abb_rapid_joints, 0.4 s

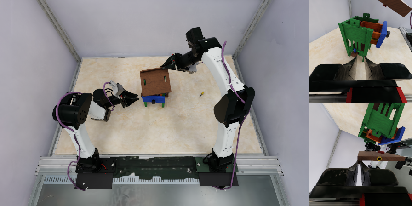R joints 17 115 120 -68 -37 101, 409 -48 280, 16 69 -70, -94 -12 -32, 6. L joints -8 113 33 81 62 -3, 355 107 101, 35 -94 1, -93 -35 6, 22. Camera -108 -19 862, 48 3 -88, 0 -100 -3
T_ROB_R: MoveAbsJ [16.9,114.6,120.1,-68.2,-37.3,101.1], vmax, fine, tool0;
T_ROB_R: g_MoveTo 6.0;
T_ROB_L: MoveAbsJ [-7.8,113.0,32.9,80.8,62.2,-3.0], vmax, fine, tool0;
T_ROB_L: g_MoveTo 21.8;

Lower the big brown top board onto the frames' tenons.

T_ROB_R: MoveAbsJ [14.1,124.2,129.4,-75.6,-46.1,111.3], vmax, fine, tool0;
T_ROB_R: g_MoveTo 0.0;
T_ROB_L: MoveAbsJ [-6.8,113.8,31.4,85.7,63.3,-1.3], vmax, fine, tool0;
T_ROB_L: g_MoveTo 22.0;
